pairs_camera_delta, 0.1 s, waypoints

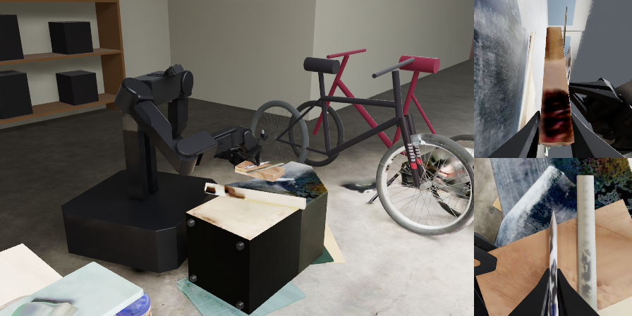R 89 23 1886, 38 74 56, 58 28 -77, 7. L 57 26 1963, 47 30 -83, 1 -94 -34, 31. Camera 802, 0 -94 -34

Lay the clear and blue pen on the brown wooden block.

R: position x=+0 y=+0 z=+1 rotation rx=+0.4 ry=+0.3 rz=-0.2 grip=+17 | L: position x=+0 y=+0 z=+0 grip=-31
